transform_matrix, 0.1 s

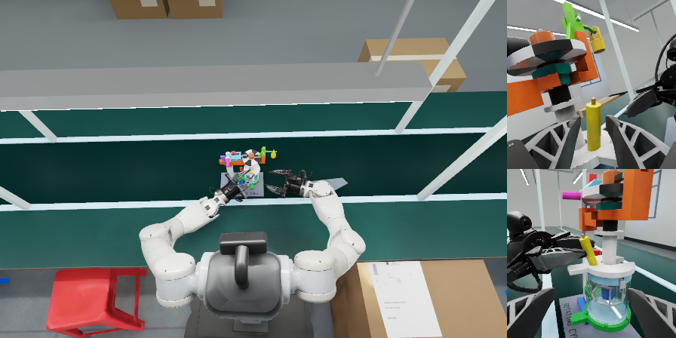R 498 -108 169, 34 94 -6, 94 -34 -1, 70. L 520 -18 194, 58 -79 18, -73 -61 -30, 25. Camera -152 -30 1395, 50 0 -86, -2 -100 -1
right matrix: 0.027 0.940 0.341 0.498 0.057 -0.342 0.938 -0.108 0.998 -0.006 -0.063 0.169; gripper: 0.070
left matrix: -0.346 -0.735 0.584 0.520 -0.041 -0.610 -0.791 -0.018 0.937 -0.297 0.181 0.194; gripper: 0.025

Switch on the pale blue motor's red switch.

right matrix: 0.032 0.934 0.356 0.493 0.066 -0.358 0.932 -0.108 0.997 -0.007 -0.073 0.176; gripper: 0.050
left matrix: -0.347 -0.736 0.582 0.512 -0.040 -0.608 -0.793 -0.010 0.937 -0.298 0.182 0.192
